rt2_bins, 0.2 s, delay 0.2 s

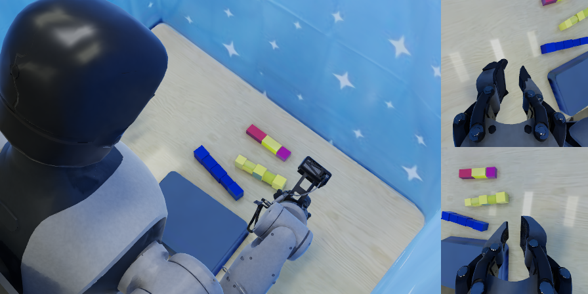R 406 -195 154, 61 28 -74, 13 -96 -25, 17. L 366 274 168, 55 -38 -74, -31 -92 24, 16. Camera -100 -433 1369, 35 33 -88, 69 -72 0

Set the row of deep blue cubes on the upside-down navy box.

0 115 144 111 144 150 132 255 133 108 107 114 153 121 255
